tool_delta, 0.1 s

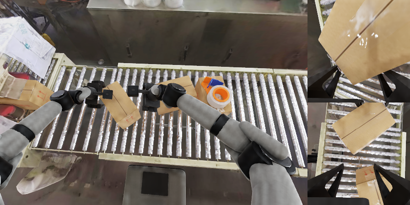R -70 654 283, -48 87 6, 1 -6 100, 79. L -295 718 345, 25 92 29, -10 32 -94, 87. Camera 848, -4 92 39, 100 4 0

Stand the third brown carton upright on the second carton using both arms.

R526493521504502490501 L498505499498503501499
